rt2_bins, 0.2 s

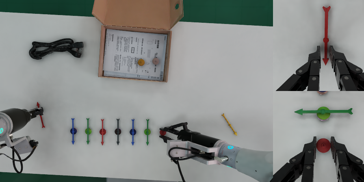R 375 -57 20, 1 59 -81, 100 -1 0, 24. L 449 402 12, 0 0 -100, -22 97 0, 16. Camera 589 40 835, -7 0 -100, 2 -100 0

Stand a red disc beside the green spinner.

0 127 127 127 128 128 128 164 128 128 128 127 128 128 255
